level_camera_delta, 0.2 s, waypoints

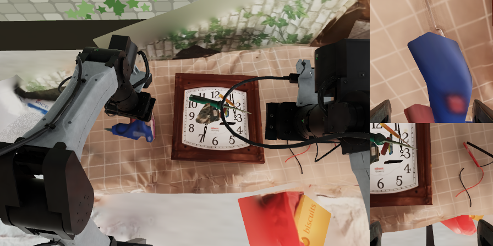R 217 449 189, 6 93 37, 100 -3 -6, 85. L -137 603 282, 6 100 4, 97 -5 -25, 73. Camera 702, 0 92 39, 100 0 0

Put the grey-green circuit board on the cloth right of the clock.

R477527522494506497499 L470492495503531502459
